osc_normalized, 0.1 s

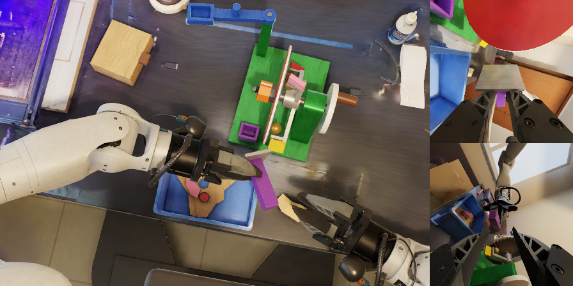R 240 -124 164, 34 94 1, 33 -13 93, 49. L 280 -40 149, -4 -97 -22, 27 -22 94, 18. Camera 107 1 1068, 23 4 -97, 18 -98 0

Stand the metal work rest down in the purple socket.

[0.039, -0.059, 0.056, -0.076, 0.057, -0.021, -0.22, 0.001, 0.043, 0.008, 0.008, -0.103, -0.043, 1.00]
